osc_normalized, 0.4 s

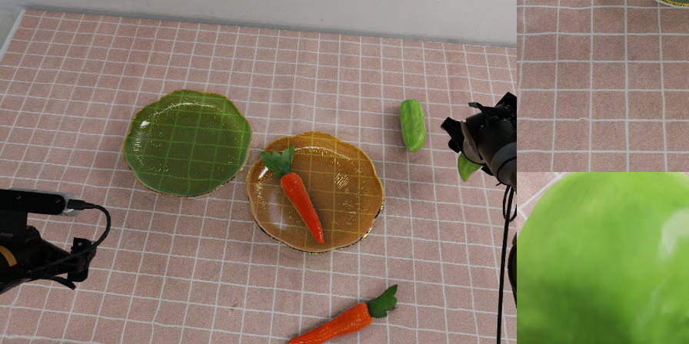R 494 -366 70, 41 -32 -86, -62 -78 -1, 41. L 213 292 170, 52 -1 -85, -3 -100 0, 99. Camera 14 -14 780, 49 5 -87, 10 -100 0

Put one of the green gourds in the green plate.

[-0.067, 0.677, 0.072, 0.001, -0.004, 0.535, 1.00, 0.000, 0.000, 0.000, 0.000, 0.000, 0.000, -1.00]
